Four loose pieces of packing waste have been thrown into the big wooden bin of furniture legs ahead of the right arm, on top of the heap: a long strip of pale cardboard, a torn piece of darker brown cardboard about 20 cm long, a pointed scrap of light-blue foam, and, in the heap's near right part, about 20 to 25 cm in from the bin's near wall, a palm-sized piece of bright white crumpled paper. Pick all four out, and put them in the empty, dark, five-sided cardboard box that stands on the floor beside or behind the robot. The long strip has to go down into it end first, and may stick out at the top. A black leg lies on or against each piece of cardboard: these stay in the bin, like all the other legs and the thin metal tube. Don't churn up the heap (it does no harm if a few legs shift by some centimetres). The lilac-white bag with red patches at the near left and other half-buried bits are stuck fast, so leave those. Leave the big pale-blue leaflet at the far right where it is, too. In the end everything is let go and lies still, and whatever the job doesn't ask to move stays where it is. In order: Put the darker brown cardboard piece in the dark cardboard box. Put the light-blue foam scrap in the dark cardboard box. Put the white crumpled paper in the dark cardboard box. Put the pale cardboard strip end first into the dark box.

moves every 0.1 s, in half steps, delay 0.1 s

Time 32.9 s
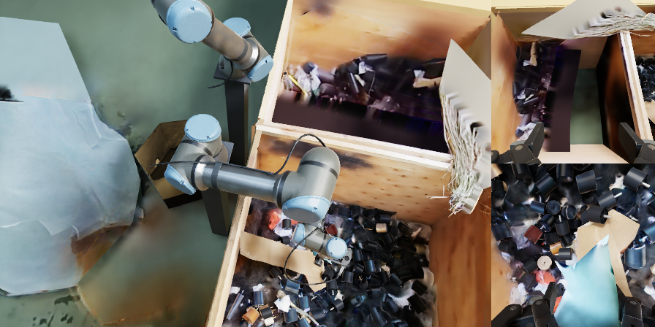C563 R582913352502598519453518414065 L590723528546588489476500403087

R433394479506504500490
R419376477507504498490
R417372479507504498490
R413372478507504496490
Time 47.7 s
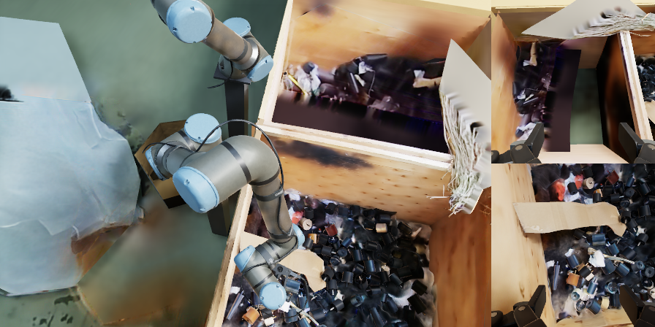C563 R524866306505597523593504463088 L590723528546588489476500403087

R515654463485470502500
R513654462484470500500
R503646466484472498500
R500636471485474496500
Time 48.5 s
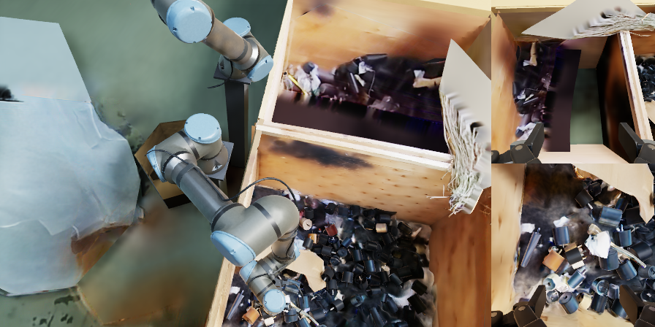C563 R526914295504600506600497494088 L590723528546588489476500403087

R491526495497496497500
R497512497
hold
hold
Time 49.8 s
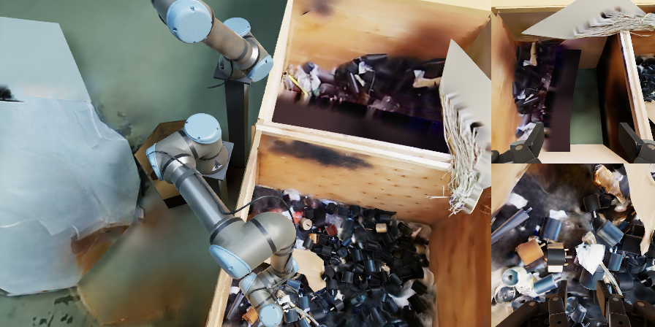C563 R533928294514597519589479540040 L590723528546588489476500403087

R524546505510440472500
R523544506510440472500
R523544508508440471500
R520544510509440469500
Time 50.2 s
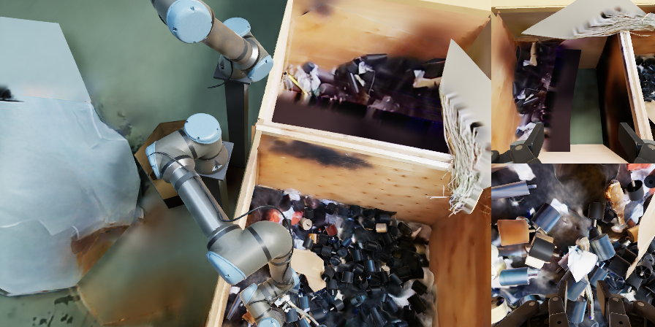C563 R538936294521592532563462568040 L590723528546588489476500403087

R518542509508446471500
R516538509506450472500
R514530510505458476500
R512526510504464478500
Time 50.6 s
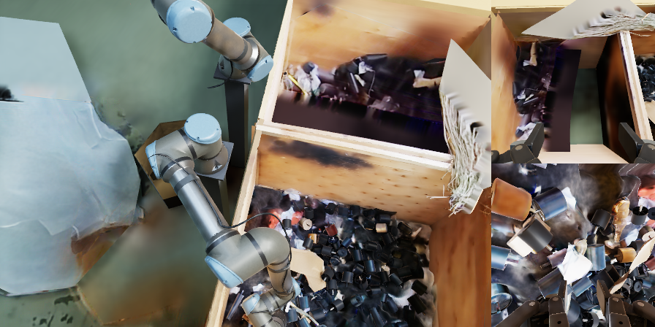C563 R541944296524587544529451582040 L590723528546588489476500403087

R509520507502474484500
R507516504501480488500
R503508503502490494500
hold
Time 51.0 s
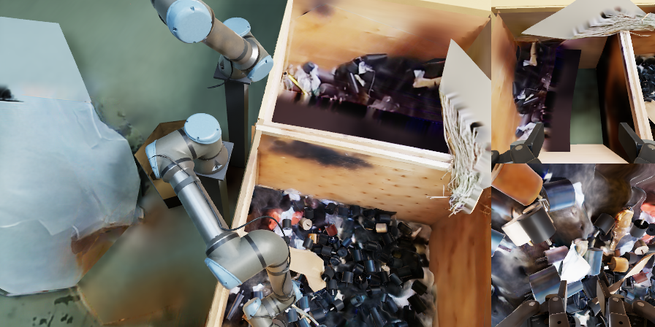C563 R542947297525584549512448584040 L590723528546588489476500403087

hold
hold
hold
R485518500498502499500
R474534497
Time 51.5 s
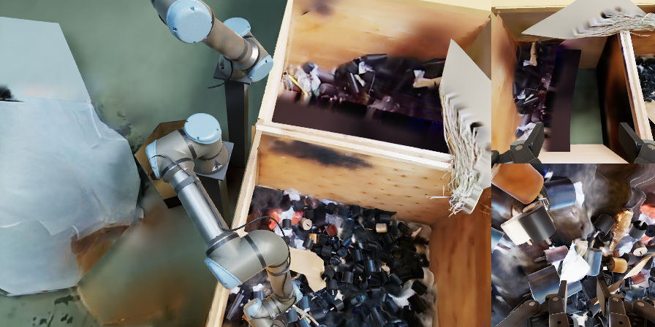C563 R542948297524583550510447584040 L590723528546588489476500403087

R471550500498504499500
R478554504
R493550517
R505542520
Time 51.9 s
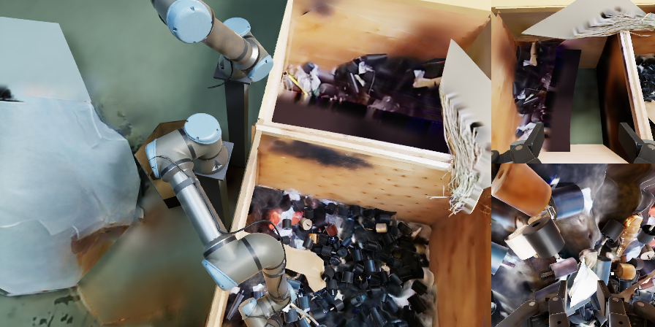C563 R538956298526584548511448585040 L590723528546588489476500403087

R511532522
R510528517
R507520512
R507516510
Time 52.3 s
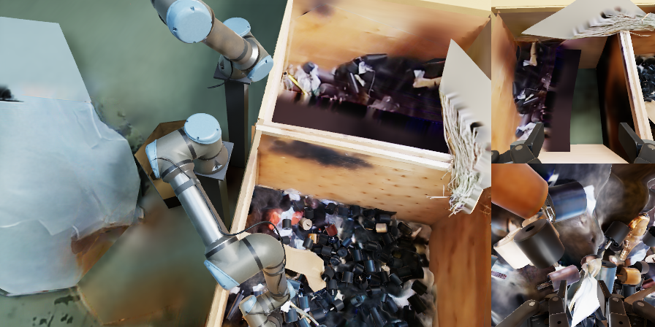C563 R539961301526584548511448585040 L590723528546588489476500403087

R505508505498500499461
R503502503498500499461
R500500500500500500463
R501498498500500500477
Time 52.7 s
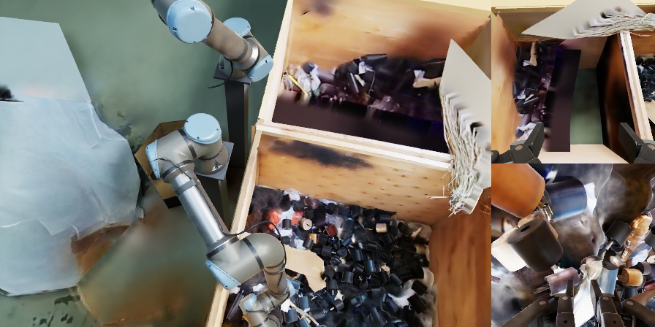C563 R540964302526584548511448585020 L590723528546588489476500403087

R501498496500500500485
R500500500500500500488
R501500498500500500489
R501500498500500500490
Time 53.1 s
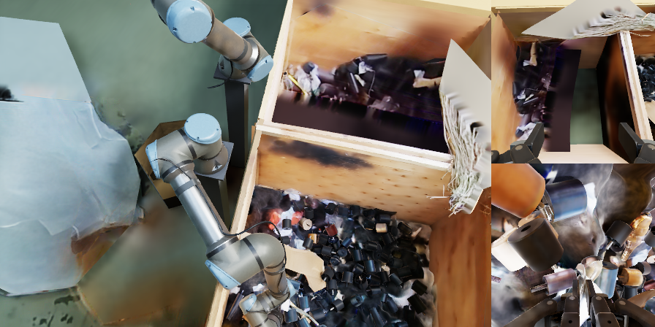C563 R540964302526584548511448585011 L590723528546588489476500403087

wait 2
R500482500
R500462500
R500430500
R502410499499502502490
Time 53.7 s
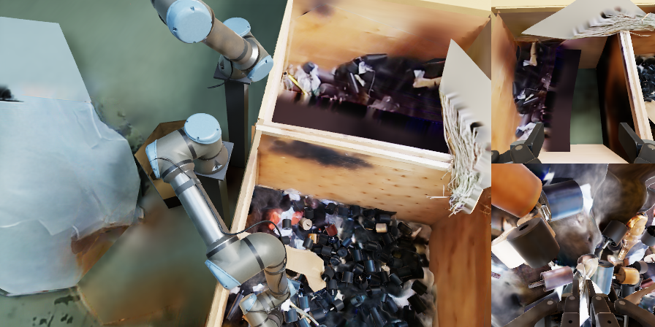C563 R540959302526584548511448585011 L590723528546588489476500403087

R499382502504506509490
R498366506506510514490
R496356513508512515490
R495358517506512514490
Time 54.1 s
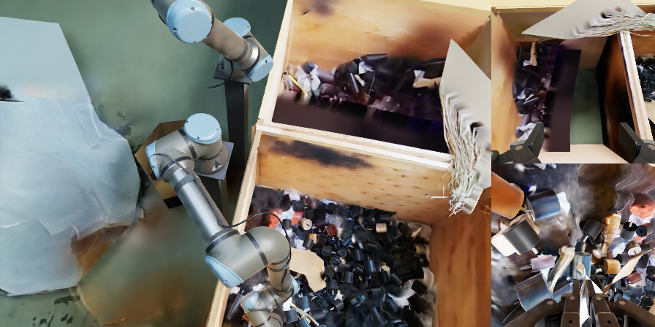C563 R539939303523584549518447583011 L590723528546588489476500403087

R495376517505510512490
R496394515505510512490
R497424512504508507490
R497442510503506505490
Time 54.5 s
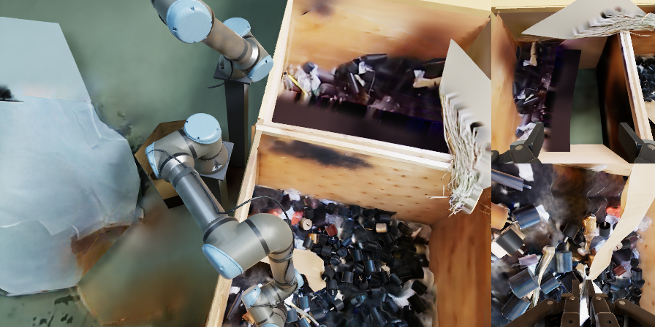C563 R538917306520584551527445579011 L590723528546588489476500403087

R498470506
R501486504
hold
hold
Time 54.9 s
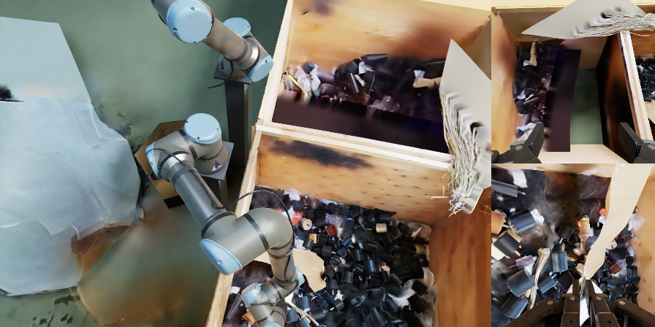C563 R538912307520584551530445578011 L590723528546588489476500403087

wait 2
R499472504501502502490
R497446510503504505490
R493402519506508510490
R490378522506512510490
R486354527505516512490
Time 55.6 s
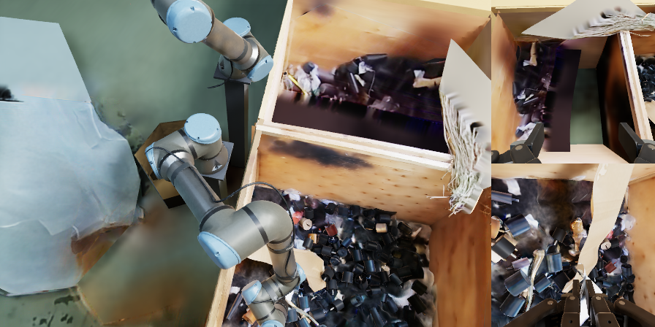C563 R537900309518583552534445576010 L590723528546588489476500403087

R484350527505516512490
R481348530507518512490
R477350529507520510490
R470352533506522508490
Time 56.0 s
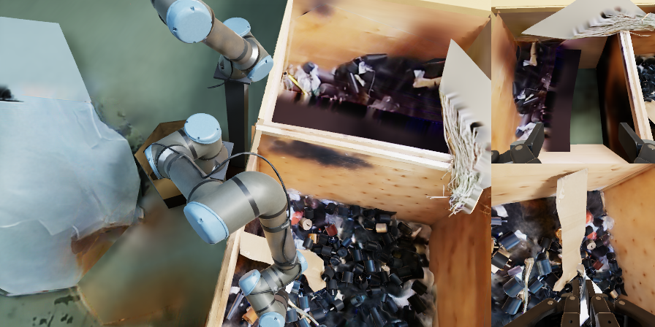C563 R534873314518583553546445570010 L590723528546588489476500403087

R463352535507524506490
R452358538507526504490
R443362540508528502490
R432368543508530500490
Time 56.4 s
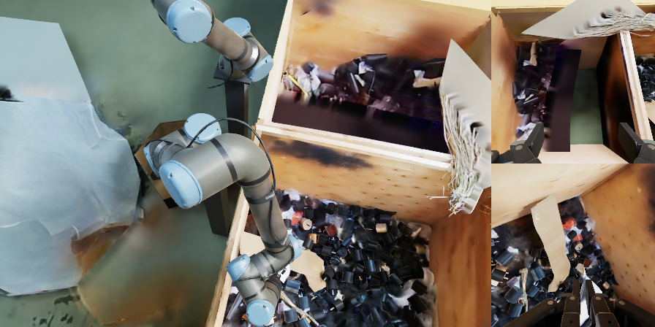C563 R528850320522581554557444561010 L590723528546588489476500403087

R427370544508532500490
R420376548507536498490
R416380549507538498490
R406394555507540498490
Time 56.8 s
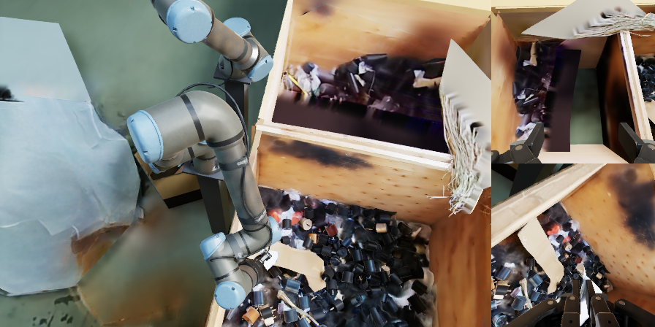C563 R514823329534578552569441543010 L590723528546588489476500403087

R400404555509540498490
R387432562508542500490
R380452566508542502490
R370484572507544506490
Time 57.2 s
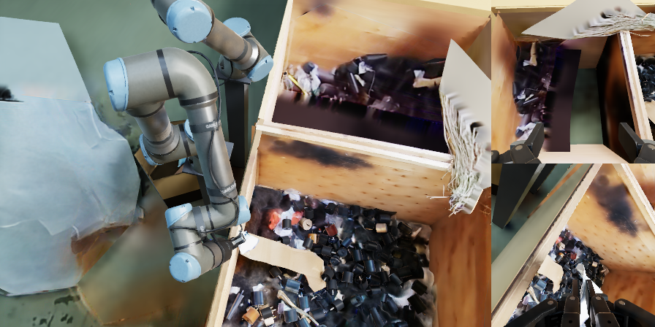C563 R495808339547576545577439522010 L590723528546588489476500403087

R368498573507544506490
R369522576508544508490
R373534577510544509490
R379554578511546511490
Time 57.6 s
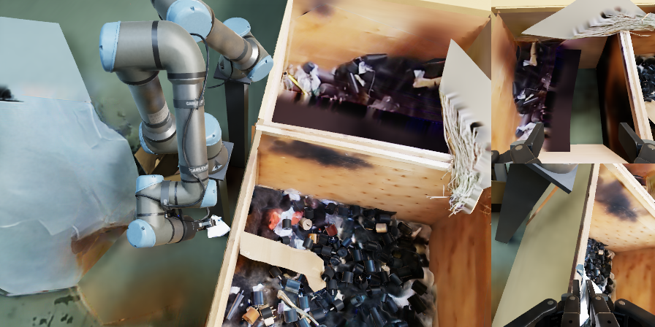C563 R471808353555576534582442497010 L590723528546588489476500403087

R382564579511546511490
R390572583513548514490
R393574586515548514490
R399576592514550516490
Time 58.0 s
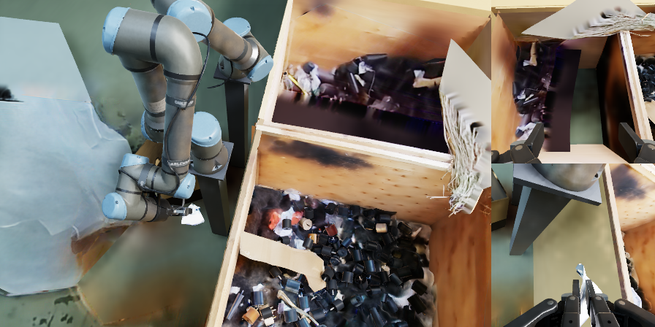C563 R450819367557579523581450469010 L590723528546588489476500403087

R403576595515548514490
R409574603515550514490
R410574606515552514490
R422570615515554513490
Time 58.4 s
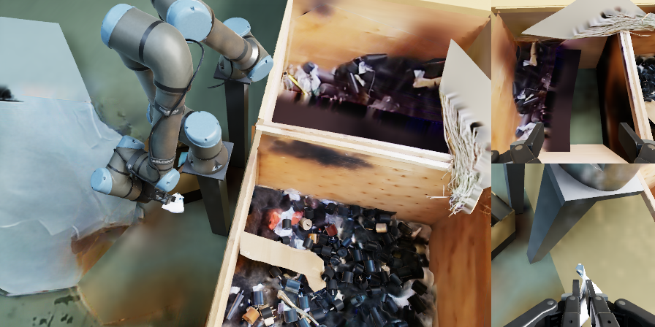C563 R432833385555583512571461441010 L590723528546588489476500403087

R429570619514554510490
R440568626514554508490
R444572628514554510490
R451574630514554508490
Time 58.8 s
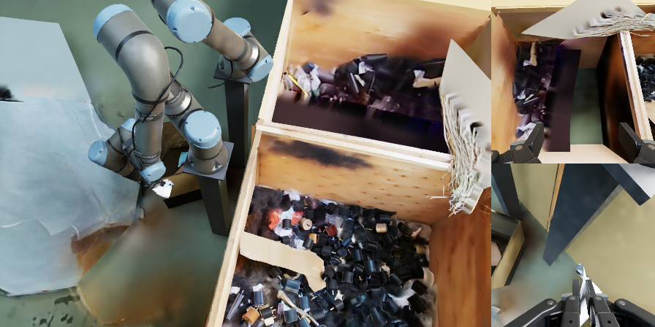C563 R419845406551586501549472417010 L590723528546588489476500403087

R456576629512554508490
R458578627510554507490
R458580627510552509490
R461584626512552510490
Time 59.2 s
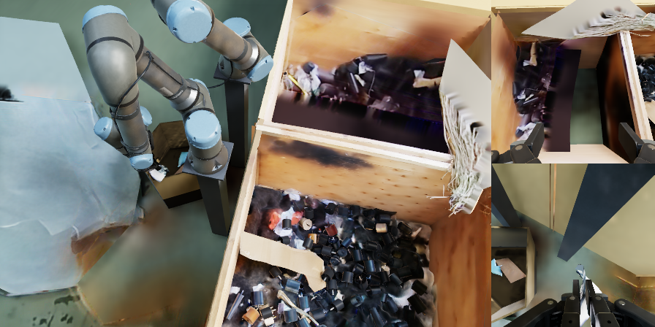C563 R412857427546588492523480405010 L590723528546588489476500403087

R463586627512552510490
R467588626509552511490
R469590626509552513490
R471590625509552513490
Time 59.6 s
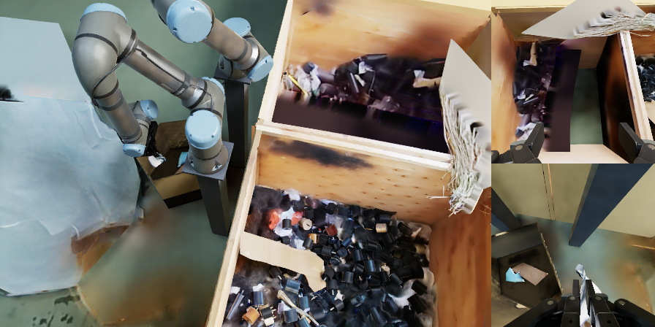C563 R404874452535592484488487402010 L590723528546588489476500403087

R471592625509552513490
R473592625508550515490
R476592624508550517490
R478592625508548517490
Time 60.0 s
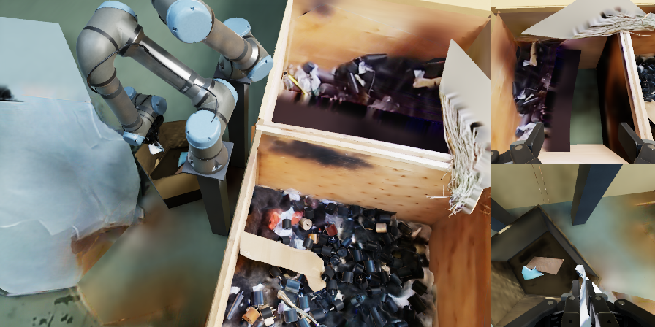C563 R399891475520596480458490410010 L590723528546588489476500403087

R478592623508548517490
R480586615508544517490
R483578605508542517490
R488564588504534514490
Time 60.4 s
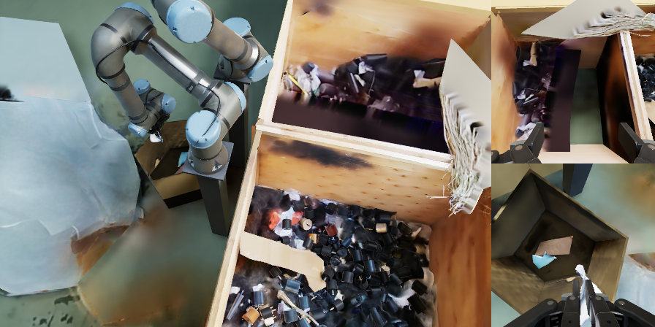C563 R395907497503598482435488425010 L590723528546588489476500403087

R490556574505530512490
R494540552504520509490
R495532540502516507490
R498518520501508502490
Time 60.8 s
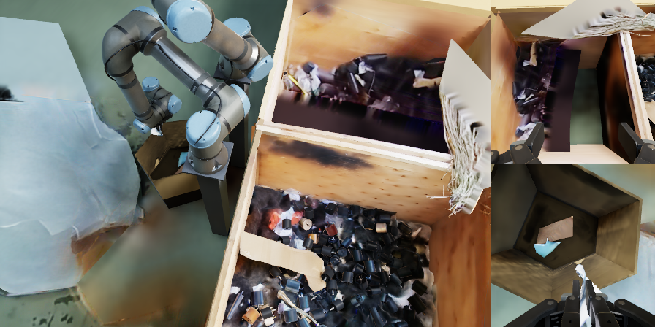C563 R393916510493599485424485437010 L590723528546588489476500403087

R500510508
R502502499
R504502499
hold
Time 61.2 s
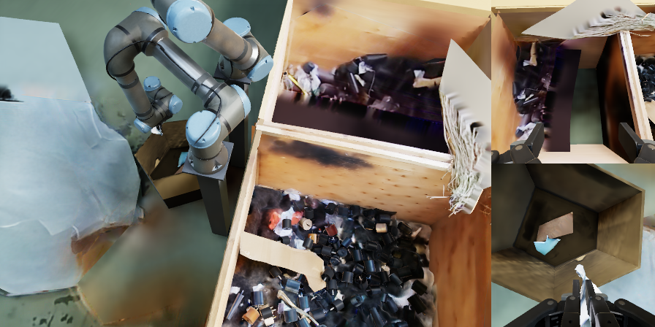C563 R392917512492599486422485439010 L590723528546588489476500403087

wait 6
R505528495498500499490
R510554493496500499490
R516600488495502496490
R520624487495502496490
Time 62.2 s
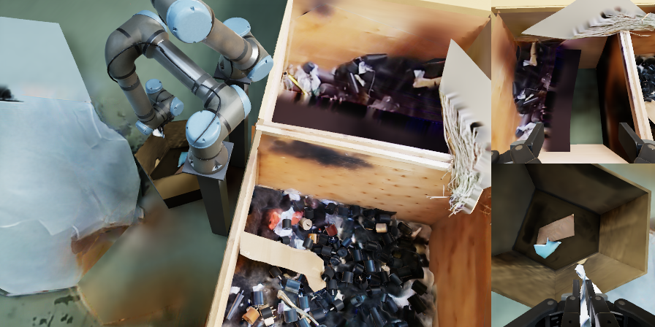C563 R394924511493598484422485439010 L590723528546588489476500403087

R518648486497502497490
R515652490497502497490
R507658491
R504658493499504498490
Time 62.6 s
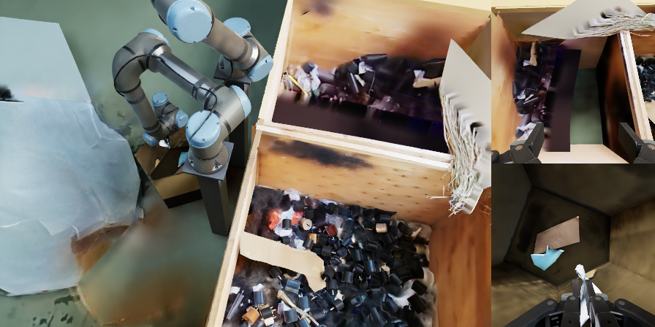C563 R397946509494598482421485441010 L590723528546588489476500403087

R499656496
R494654498502504501491
R489642501501504502491
R487632503
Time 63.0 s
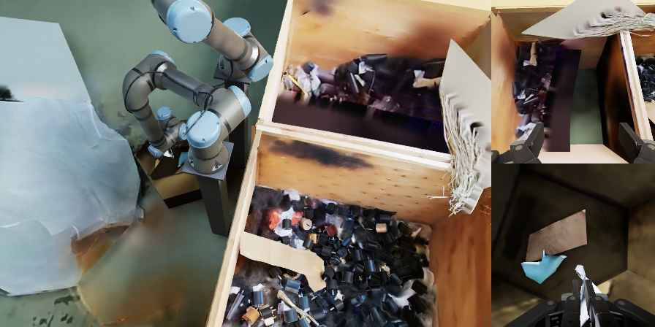C563 R397978508495598482420485442010 L590723528546588489476500403087

R486610506501502504491
R485598508503502505491
R487576509
R487562509
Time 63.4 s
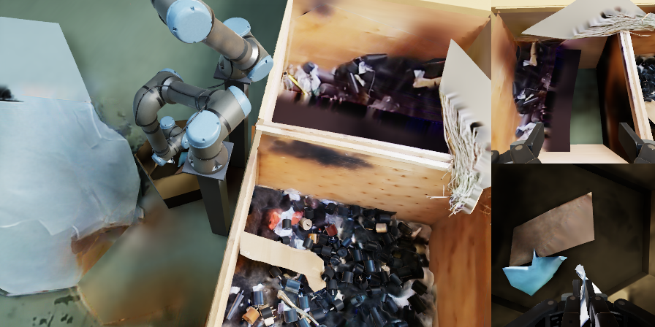C563 R395998509492598484419484444010 L590723528546588489476500403087

R490542507499502502491
R492530506
R495514503499502502540
R498504501500500500540
